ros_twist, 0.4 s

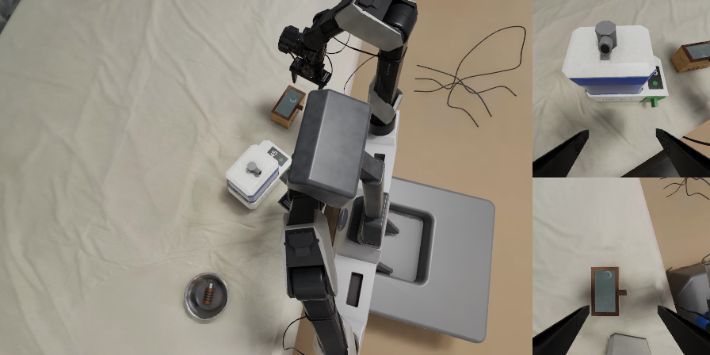R 228 -378 186, 1 -1 -100, -96 28 -1, 80. L 197 -27 176, 30 -15 -94, -44 -90 0, 80. Camera 207 206 1051, 7 -28 -96, -97 -26 0

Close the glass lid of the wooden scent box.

finished: true
